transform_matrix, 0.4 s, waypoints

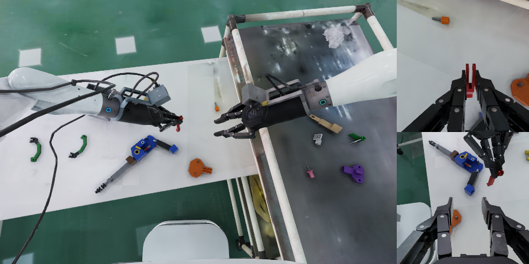R 337 -93 255, -6 77 -64, 98 -6 -16, 39. L 408 34 135, 14 -67 -72, -91 -38 18, 12. Camera 138 0 809, 32 -6 -95, -2 -100 5
right matrix: 0.165 0.985 -0.056 0.337 0.638 -0.063 0.768 -0.093 0.752 -0.163 -0.638 0.255; gripper: 0.039
left matrix: 0.397 -0.907 0.142 0.408 -0.632 -0.382 -0.675 0.034 0.666 0.178 -0.724 0.135; gripper: 0.012

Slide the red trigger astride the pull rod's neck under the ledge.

right matrix: 0.214 0.975 -0.067 0.337 0.639 -0.087 0.764 -0.088 0.739 -0.206 -0.641 0.254; gripper: 0.040
left matrix: 0.836 -0.494 0.237 0.388 -0.113 -0.578 -0.808 0.023 0.536 0.649 -0.540 0.162; gripper: 0.000
